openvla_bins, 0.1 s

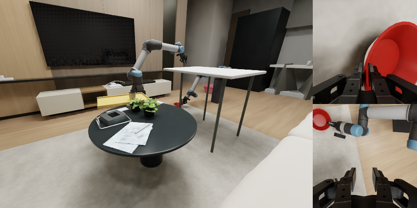R 432 -622 1912, 46 79 41, 81 -56 16, 27. L 456 5 2256, -49 83 28, -87 -44 -22, 8. Camera 838, 0 -94 -34

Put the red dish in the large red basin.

128 128 128 128 128 128 82 128 128 128 128 128 128 0
